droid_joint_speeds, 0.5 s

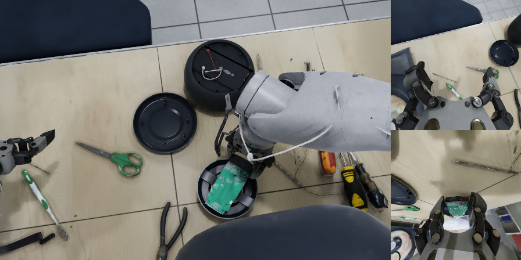R joints 49 -79 -57 -101 140 48 2, 357 -85 49, -11 9 -99, -66 -75 0, 56. L joints 79 -52 -111 -124 36 -4 -77, 455 346 165, 76 -22 -61, -26 -96 2, 121. Camera 176 47 856, 31 -4 -95, -14 -99 0

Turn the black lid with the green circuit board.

[0.00, -0.14, -0.13, 0.02, 0.00, -0.14, 0.13, 0.75, 0.00, 0.00, 0.00, 0.00, 0.00, 0.00, 0.00, 0.00]
